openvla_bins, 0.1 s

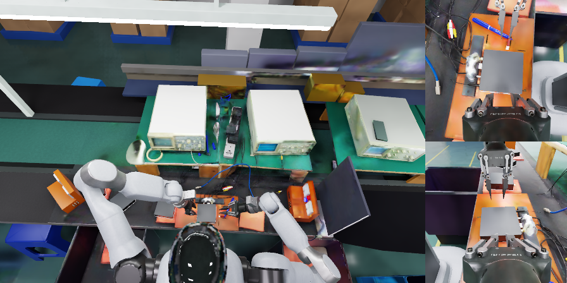R 43 390 1290, -81 29 50, 6 -82 57, 16. L -95 387 1286, 32 52 79, 8 82 -57, 35. Camera 1344, 2 -57 -82

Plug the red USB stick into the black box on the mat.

130 130 129 128 131 127 66 128 128 128 128 128 128 87
